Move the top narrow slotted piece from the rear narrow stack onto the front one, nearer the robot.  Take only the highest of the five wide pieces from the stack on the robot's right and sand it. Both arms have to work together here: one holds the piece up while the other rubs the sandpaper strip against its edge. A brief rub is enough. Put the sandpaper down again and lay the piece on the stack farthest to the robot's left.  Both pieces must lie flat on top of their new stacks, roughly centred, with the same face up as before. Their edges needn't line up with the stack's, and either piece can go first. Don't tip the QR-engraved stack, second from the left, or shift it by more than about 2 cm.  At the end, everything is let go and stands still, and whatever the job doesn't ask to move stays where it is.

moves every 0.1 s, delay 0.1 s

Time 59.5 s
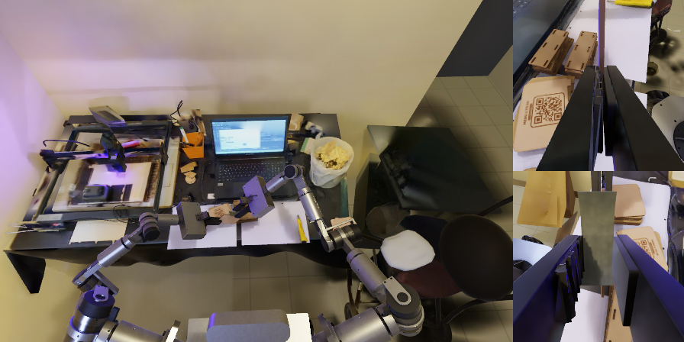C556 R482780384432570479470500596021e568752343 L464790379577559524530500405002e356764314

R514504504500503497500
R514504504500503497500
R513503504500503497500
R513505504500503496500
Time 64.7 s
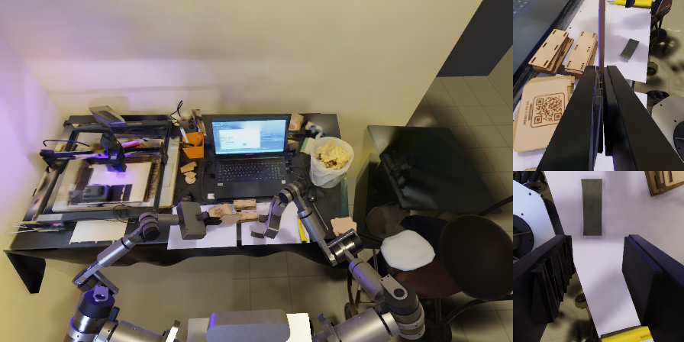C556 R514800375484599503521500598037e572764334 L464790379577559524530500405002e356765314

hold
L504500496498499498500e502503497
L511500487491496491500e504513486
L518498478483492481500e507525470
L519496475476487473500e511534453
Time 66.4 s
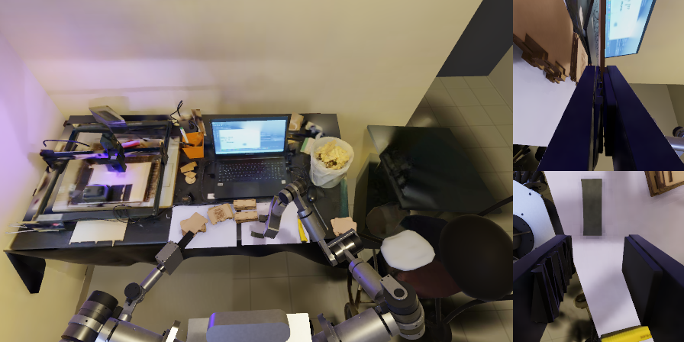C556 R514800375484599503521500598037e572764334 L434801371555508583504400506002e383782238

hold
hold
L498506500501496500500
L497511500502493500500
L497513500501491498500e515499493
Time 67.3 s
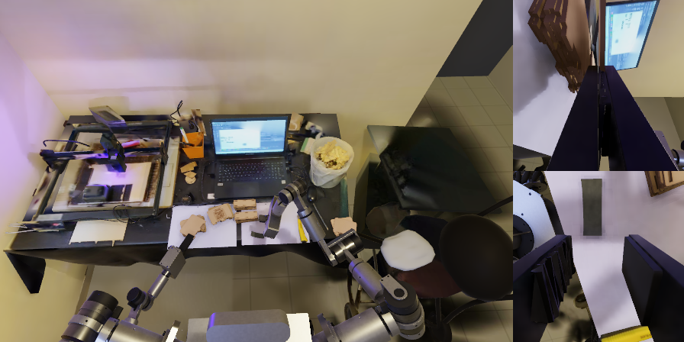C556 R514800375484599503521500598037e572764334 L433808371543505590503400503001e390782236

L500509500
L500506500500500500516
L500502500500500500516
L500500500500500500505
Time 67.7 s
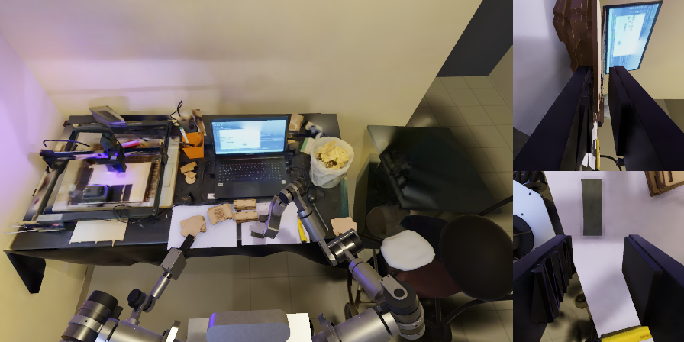C556 R514800375484599503521500598037e572764334 L433811371543504590503400503014e390782237

hold
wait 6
L497500495
L495500489
L496501492e488496496
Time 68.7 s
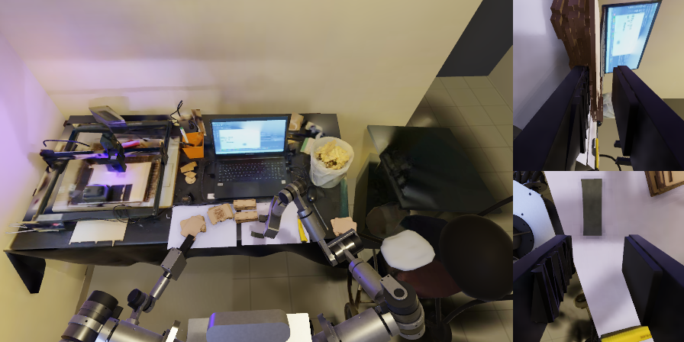C556 R514800375484599503521500598037e572764334 L432811370543504590503400503017e389782236

L496498493500501500500e482496498
L495496490
L494496490500502500500
L495496492e484495497
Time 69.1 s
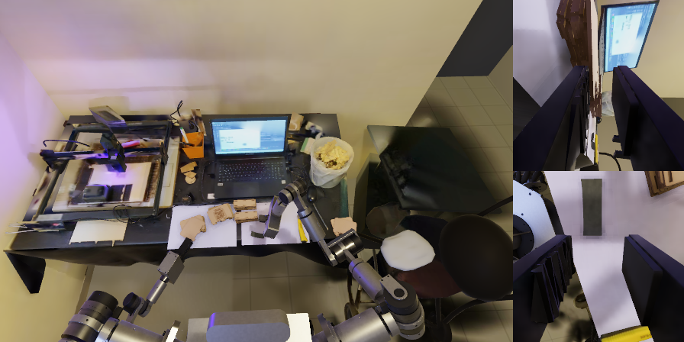C556 R514800375484599503521500598037e572764334 L431809366544504590503400503017e384780234

L496485492500505500500
L498474491499510500500
L498478493500509501500
L499486495501506501500
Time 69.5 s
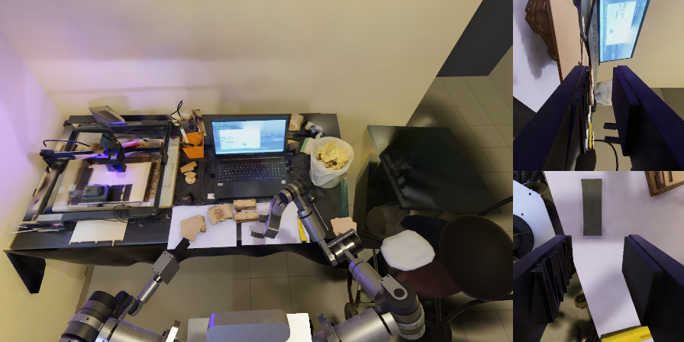C556 R514800375484599503521500598037e572764334 L429801363552503585503400502017e371776234

L500494498
hold
hold
hold
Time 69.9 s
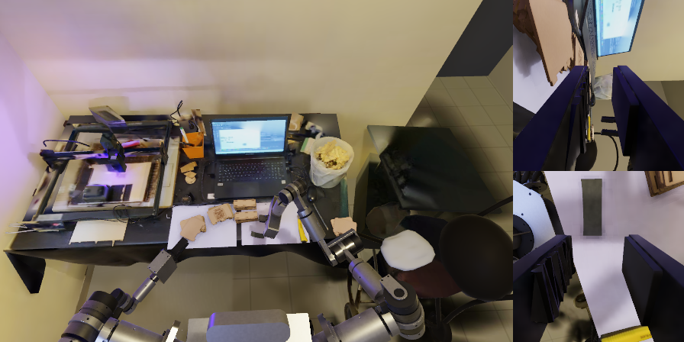C556 R514800375484599503521500598037e572764334 L429799362555504583504400502017e366774235

L501505501499498500500
L502511503499496500500
L503512503500495499500
L503512504500495499500
L504512505500495500500
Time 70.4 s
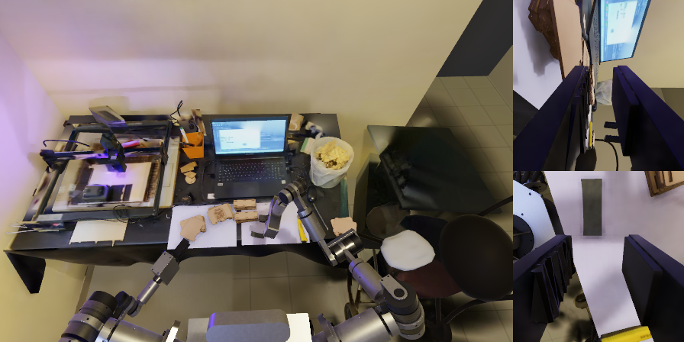C556 R514800375484599503521500598037e572764334 L430804363550504586502400504017e372776233

L504512505500495500500
L504511504500496500500e516505501
L504506507e503504507
L504502510
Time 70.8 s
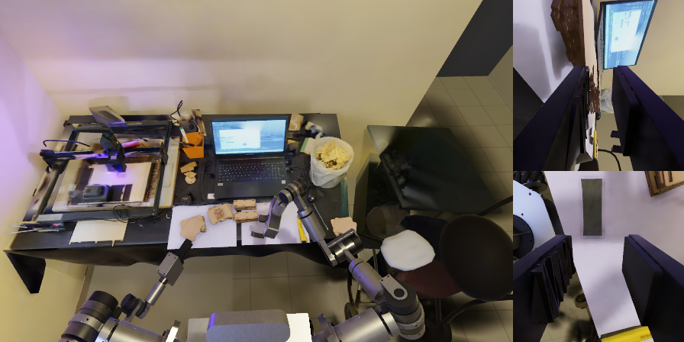C556 R514800375484599503521500598037e572764334 L431808365545504589502400504017e380779233

L503499510
L501499508
L501500508
L501500508
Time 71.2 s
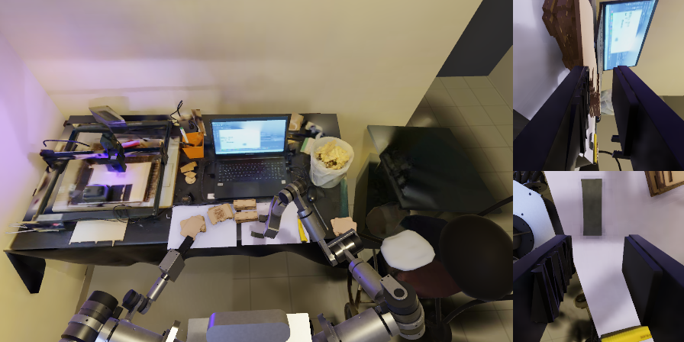C556 R514800375484599503521500598037e572764334 L432808368545504589503400503017e380780237

L501499505
hold
L497499495
L494498490
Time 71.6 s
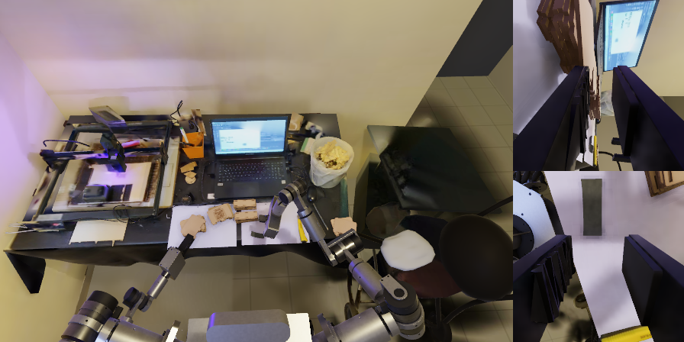C556 R514800375484599503521500598037e572764334 L432808370545504589503400503017e378781238

L494498489e489493493
L493486486500505500500e464487499
L491475481500511500500
L492478484500510501500
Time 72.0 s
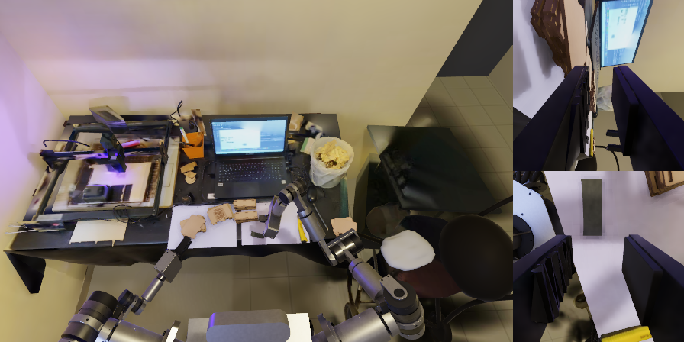C556 R514800375484599503521500598037e572764334 L430803365549503587502400503017e370777237

L495485489500507501500
L498492495500503500500
L499499499
hold
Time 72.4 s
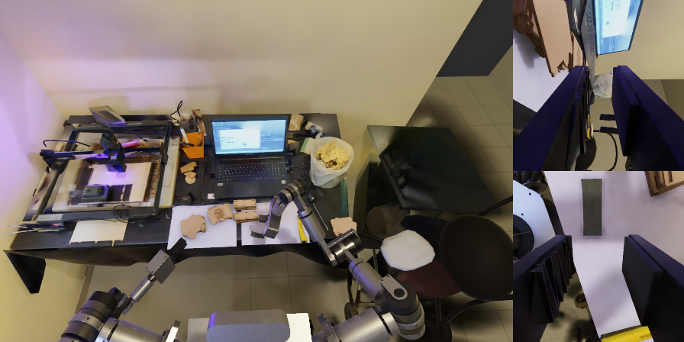C556 R514800375484599503521500598037e572764334 L428798361556504583504400502017e358771237

hold
hold
hold
hold
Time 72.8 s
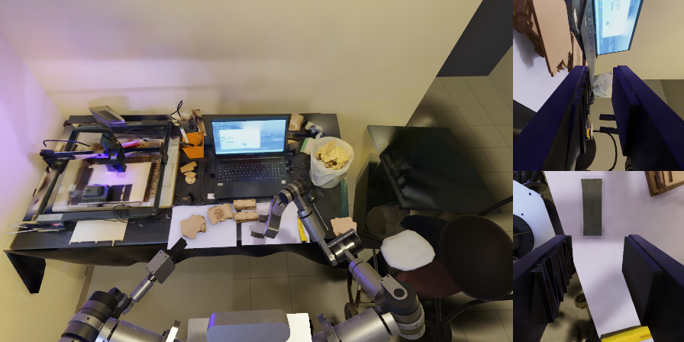C556 R514800375484599503521500598037e572764334 L428798361556504583503400502017e358772237

hold
hold
hold
hold
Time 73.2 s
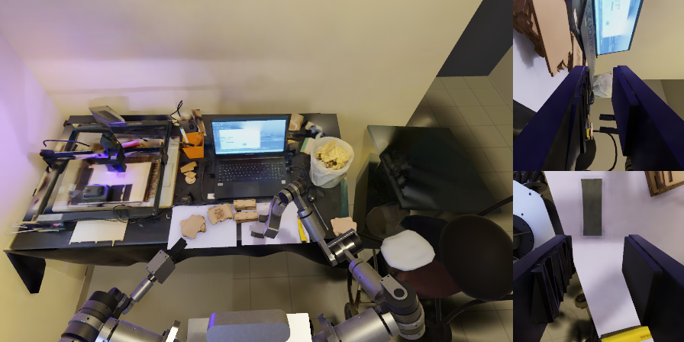C556 R514800375484599503521500598037e572764334 L428798361556504583503400502017e358772237

hold
hold
hold
hold
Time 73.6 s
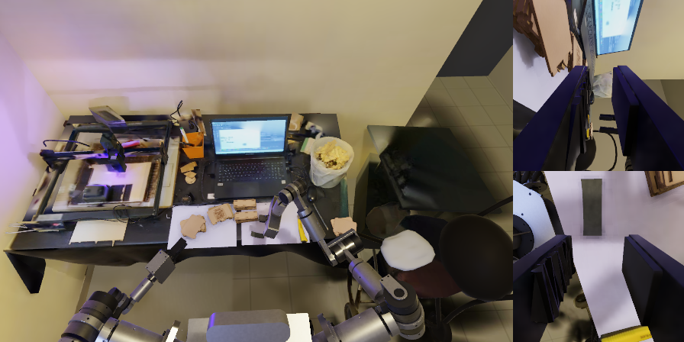C556 R514800375484599503521500598037e572764334 L428798361556504583503400502017e358772237

done
